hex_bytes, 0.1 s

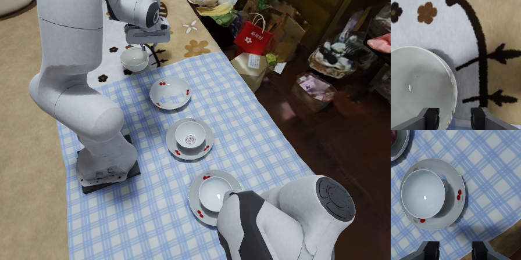R 154 607 93, -22 97 6, 93 23 -30, 31. L -227 680 859, -20 98 -8, 91 21 36, 31. Camera 774, 0 86 51, 100 0 0

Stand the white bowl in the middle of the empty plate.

8008008008008008009C98127FE85C8008008009B4
